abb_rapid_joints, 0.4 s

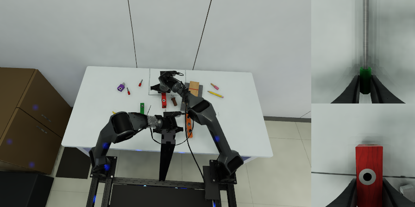R joints 38 143 -128 -10 64 36, 461 5 49, 26 4 -96, 8 -100 -1, 26. L joints -64 117 -72 13 46 -79, 191 -23 25, 13 1 -99, 8 -100 0, 13. Camera -179 21 1016, 49 3 -87, 4 -100 -1
T_ROB_R: MoveAbsJ [37.8,142.6,-127.7,-10.1,64.1,36.5], vmax, fine, tool0;
T_ROB_R: g_MoveTo 26.0;
T_ROB_L: MoveAbsJ [-63.9,117.4,-71.9,13.4,46.4,-79.2], vmax, fine, tool0;
T_ROB_L: g_MoveTo 12.7;

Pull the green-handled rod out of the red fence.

T_ROB_R: MoveAbsJ [37.8,143.2,-128.5,-10.3,64.4,36.3], vmax, fine, tool0;
T_ROB_R: g_MoveTo 0.0;
T_ROB_L: MoveAbsJ [-64.1,116.9,-71.7,13.5,46.2,-79.5], vmax, fine, tool0;
T_ROB_L: g_MoveTo 0.0;
